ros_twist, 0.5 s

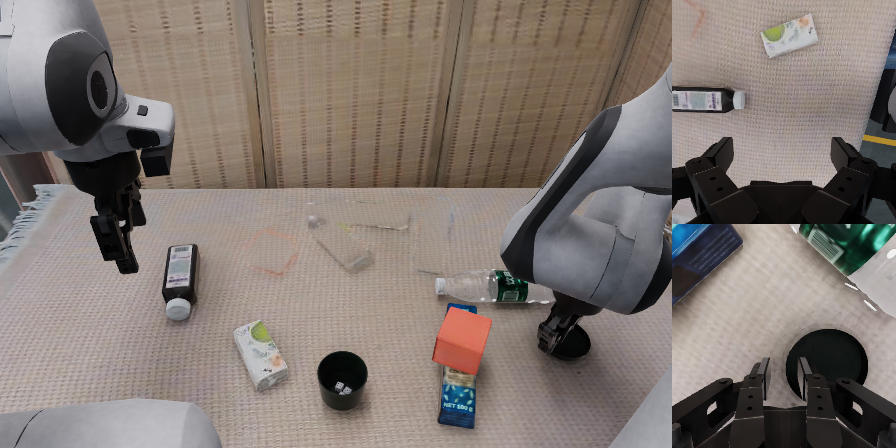R 322 -334 43, 2 5 -100, 60 -80 -2, 26. L 327 290 281, 0 0 -100, -99 -14 0, 85. Camera -156 42 725, 75 -3 -66, -4 -100 0

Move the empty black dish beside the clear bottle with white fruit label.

right_twist: {linear: {x: -0.002, y: 0.000, z: -0.007}, angular: {x: -0.01, y: 0.01, z: 0.01}}
right_gripper: {position: 0.026}
left_twist: {linear: {x: 0.000, y: 0.000, z: 0.000}, angular: {x: 0.00, y: 0.00, z: 0.00}}
left_gripper: {position: 0.085}
